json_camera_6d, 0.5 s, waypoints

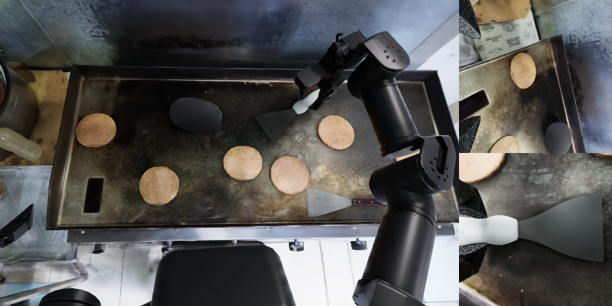R 256 -167 887, -12 35 93, -53 -82 23, 33. L -471 89 612, 28 -52 81, 92 37 -7, 95. Camera 801, 5 -31 -95
{"right": {"position": [0.256, -0.167, 0.887], "rotation": [-0.839, 0.463, -0.286, -0.530, -0.815, 0.234], "gripper": 0.033}, "left": {"position": [-0.471, 0.089, 0.612], "rotation": [0.265, -0.767, -0.584, 0.924, 0.375, -0.073], "gripper": 0.095}}

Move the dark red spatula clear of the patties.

{"right": {"position": [0.256, -0.166, 0.890], "rotation": [-0.840, 0.464, -0.281, -0.529, -0.815, 0.237], "gripper": 0.056}, "left": {"position": [-0.471, 0.089, 0.612], "rotation": [0.265, -0.767, -0.584, 0.924, 0.375, -0.073], "gripper": 0.095}}
